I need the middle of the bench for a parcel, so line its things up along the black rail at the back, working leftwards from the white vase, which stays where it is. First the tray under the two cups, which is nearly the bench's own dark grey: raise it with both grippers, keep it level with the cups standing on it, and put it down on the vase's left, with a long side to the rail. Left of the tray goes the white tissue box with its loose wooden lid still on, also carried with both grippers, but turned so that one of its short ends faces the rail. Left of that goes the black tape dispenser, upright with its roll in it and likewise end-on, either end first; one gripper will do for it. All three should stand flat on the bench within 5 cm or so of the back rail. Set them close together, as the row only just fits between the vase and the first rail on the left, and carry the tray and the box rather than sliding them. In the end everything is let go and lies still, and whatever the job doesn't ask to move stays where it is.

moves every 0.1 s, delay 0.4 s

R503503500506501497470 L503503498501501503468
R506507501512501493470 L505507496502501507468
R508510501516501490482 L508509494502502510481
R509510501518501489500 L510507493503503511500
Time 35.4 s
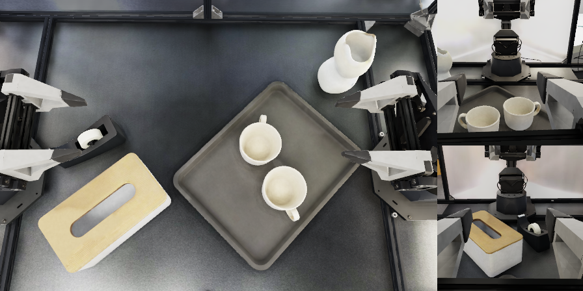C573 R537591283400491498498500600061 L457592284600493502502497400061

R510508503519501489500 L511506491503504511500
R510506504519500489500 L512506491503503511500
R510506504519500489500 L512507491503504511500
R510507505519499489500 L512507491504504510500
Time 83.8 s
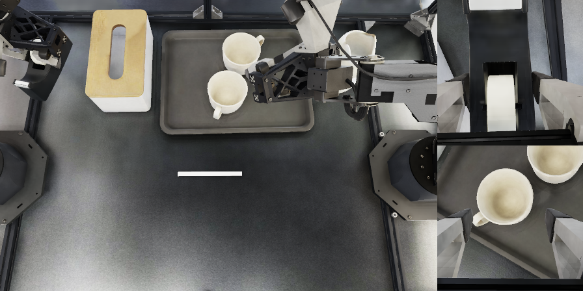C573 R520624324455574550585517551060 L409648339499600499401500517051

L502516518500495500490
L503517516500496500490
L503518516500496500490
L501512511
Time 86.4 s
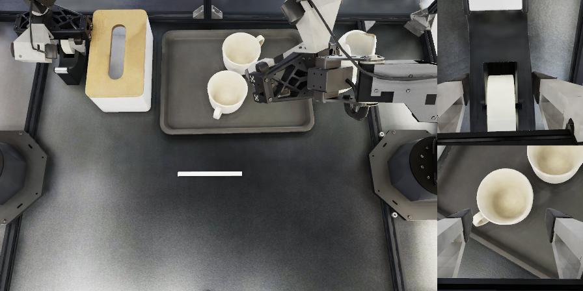C573 R520624324455574550585517551060 L412669358500600499400500499051

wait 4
L499500499500500500514
L500500499500500500510
L500500500500500500509
L501499502
L501499502
L501499502
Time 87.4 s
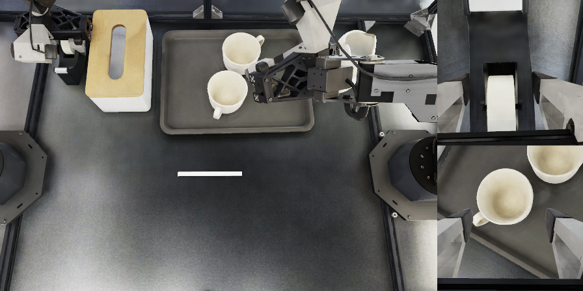C573 R520624324455574550585517551060 L411669357500600498400500499055

L501499502
L501489502
L501479502
L502469504
L502466504
L502465503
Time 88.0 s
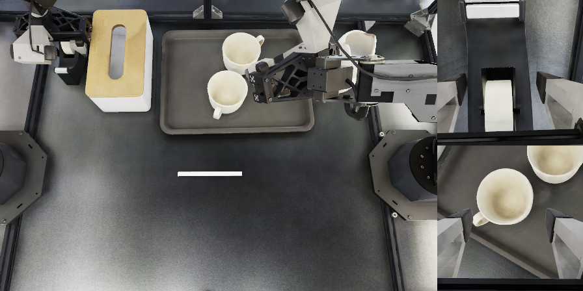C573 R520624324455574550585517551060 L411669356499600498400499499060

L502464503
L502464503
L503464503
L503476502
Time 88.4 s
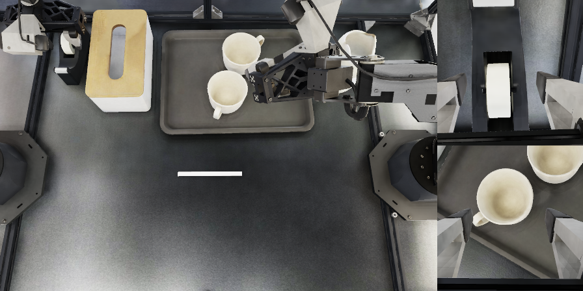C573 R520624324455574550585517551060 L411660356499600497400499499060

L503487503
L503494503
L502496503
L503496503
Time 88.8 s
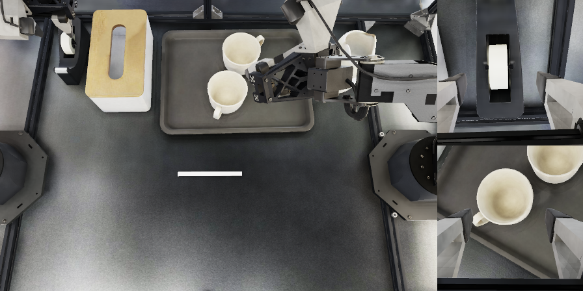C573 R520624324455574550585517551060 L411649357499600497400499499060

L503496503
L502497503
L502499501
hold
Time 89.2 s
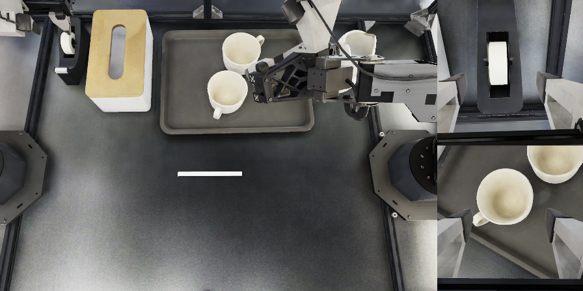C573 R520624324455574550585517551060 L411648357499600497400499499060

hold
hold
hold
hold
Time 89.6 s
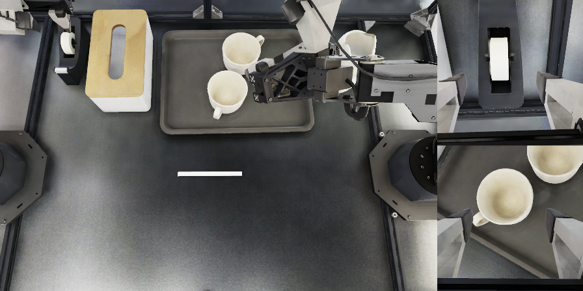C573 R520624324455574550585517551060 L411647357499600498400499499060

hold
hold
hold
hold
